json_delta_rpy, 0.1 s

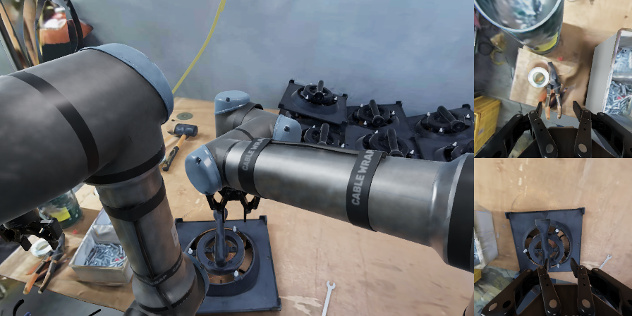R 361 144 172, -14 -4 -99, 24 -97 1, 52. L 222 650 82, 0 0 -100, 27 -96 1, 70. Camera -117 27 729, 78 18 -60, 22 -97 0

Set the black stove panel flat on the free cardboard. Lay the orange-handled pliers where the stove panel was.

{"right": {"position": {"x": -0.3, "y": 1.6, "z": -1.2}, "rotation": {"roll": 0.0, "pitch": 0.2, "yaw": 0.1}}}
